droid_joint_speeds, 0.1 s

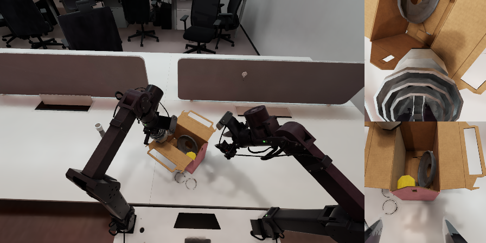R joints 40 73 91 -65 -8 -12, 241 -77 300, 39 54 -75, 81 -59 0, 60. L joints -22 93 112 -90 -2 79, 308 187 269, 28 -10 -95, -94 17 -30, 9. Camera -100 75 817, 64 0 -77, 2 -100 2

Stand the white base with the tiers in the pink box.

[0.00, 0.00, 0.00, 0.00, 0.00, 0.00, 0.32, -0.21, 0.32, 0.22, 0.24, 0.06, 0.99, 1.00]
